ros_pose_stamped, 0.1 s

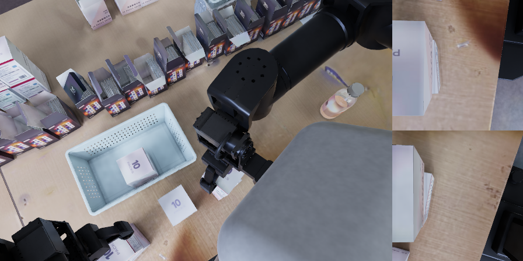R 212 -46 208, -16 -5 -99, -32 95 0, 92. L 198 282 208, -17 -3 -98, -14 99 0, 92. Camera 164 72 882, 25 -16 -95, -53 -85 0
right_pose: {position: {x: 0.2121, y: -0.0464, z: 0.2076}, orientation: {x: 0.164, y: -0.983, z: 0.014, w: 0.083}}
right_gripper: {position: 0.0924}
left_pose: {position: {x: 0.1977, y: 0.2818, z: 0.2081}, orientation: {x: 0.068, y: -0.994, z: 0.007, w: 0.086}}
left_gripper: {position: 0.0922}

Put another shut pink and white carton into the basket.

right_pose: {position: {x: 0.2102, y: -0.0461, z: 0.2046}, orientation: {x: 0.164, y: -0.983, z: 0.017, w: 0.084}}
right_gripper: {position: 0.0724}
left_pose: {position: {x: 0.1968, y: 0.2826, z: 0.2049}, orientation: {x: 0.068, y: -0.994, z: 0.003, w: 0.086}}
left_gripper: {position: 0.0722}
